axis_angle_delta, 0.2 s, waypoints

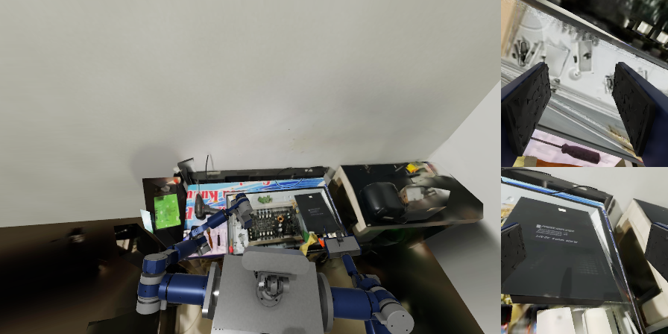R 391 -390 153, 94 2 -35, 12 -96 27, 86. L 404 130 77, 0 2 -100, -81 -59 -1, 44. Camera -90 54 1206, 64 4 -77, 7 -100 1

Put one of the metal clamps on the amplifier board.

right rotation: -0.41 -0.84 -0.37 0.1
left position: 0.0 -0.2 0.1; rotation: -0.98 -0.15 0.09 0.3; gripper: 4.4
